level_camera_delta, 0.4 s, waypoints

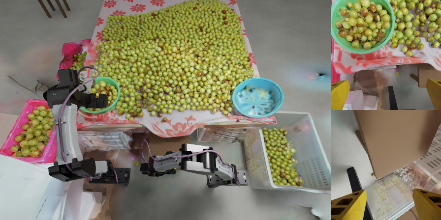R 43 1015 225, 40 82 41, 6 -47 88, 59. L -335 681 420, 3 89 46, 100 -2 -2, 94. Camera 1364, -1 88 48, 100 1 0

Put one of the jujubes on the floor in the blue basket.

R379623452543477552499
